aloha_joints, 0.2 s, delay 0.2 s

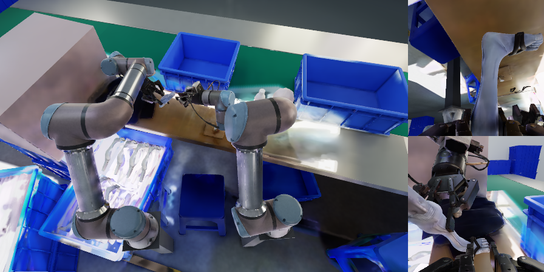R joints 98 -57 109 -198 -43 155, 630 108 200, 46 80 -39, 86 -51 -1, 24. L joints 85 -55 69 -70 -137 -220, 598 193 212, -45 -70 -56, 80 -59 10, 36. Camera -180 22 1066, 53 -3 -85, -7 -100 -1
[1.488, -0.958, 1.207, -1.229, -2.390, -3.833, 0.42, 1.704, -1.001, 1.901, -3.455, -0.756, 2.707, 0.28]

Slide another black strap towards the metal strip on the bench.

[1.488, -0.958, 1.207, -1.229, -2.389, -3.833, 0.23, 1.683, -1.013, 1.916, -3.437, -0.754, 2.748, 0.28]
